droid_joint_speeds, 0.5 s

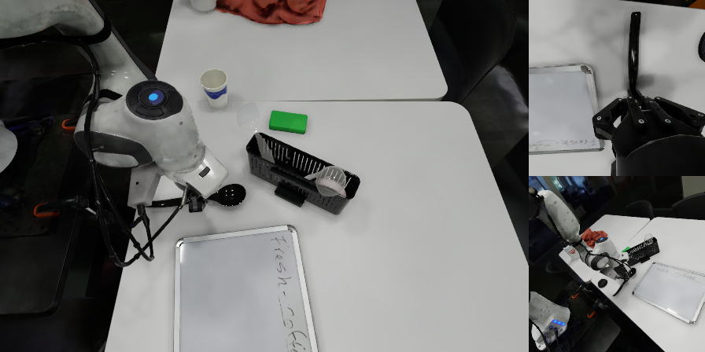R joints -9 40 -1 -138 -5 176 -8, 445 -69 30, -1 0 -100, -4 100 0, 14. Camera 584 -340 666, 2 45 -89, 100 -6 -1

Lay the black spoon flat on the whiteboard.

[-0.28, -0.03, 0.05, 0.20, -0.01, -0.23, -0.23, 1.00]
